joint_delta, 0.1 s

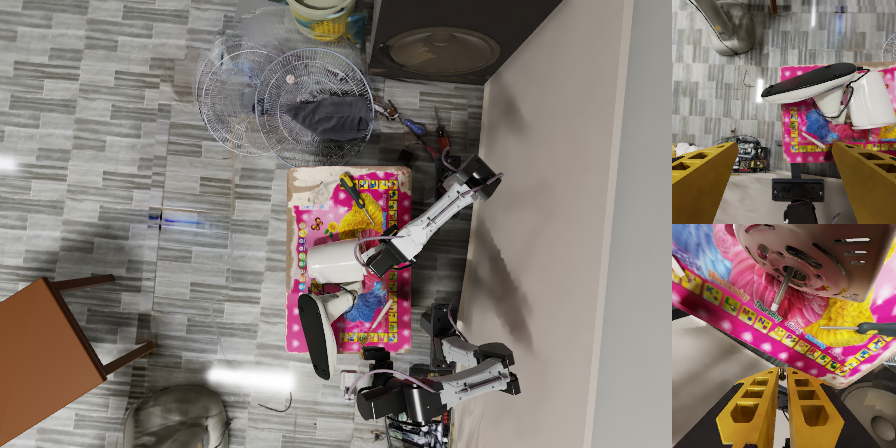R joints 45 90 70 -71 1 10, 187 -50 124, -1 -2 -100, 58 -81 1, 6. L joints 13 77 97 -84 5 12, 273 287 310, 45 1 -90, 1 -100 -1, 94. Camera 357 -47 1529, 0 -4 -100, -100 -4 0

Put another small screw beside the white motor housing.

R583510484541499552496
